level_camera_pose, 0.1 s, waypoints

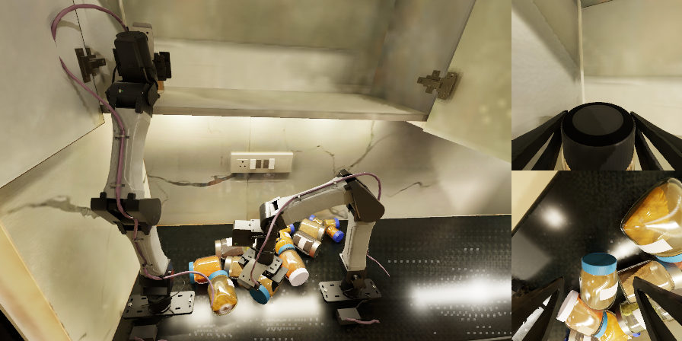R 53 641 475, -4 100 -7, -85 1 53, 90. L -315 36 724, -34 -28 90, 93 1 36, 80. Camera 758, 3 47 88, 100 -6 0
R513660369496600493415501553090 L421509431466472590593501536080

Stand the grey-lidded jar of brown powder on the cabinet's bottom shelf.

R511676367497600493415502552090 L421505430466472590593502536090
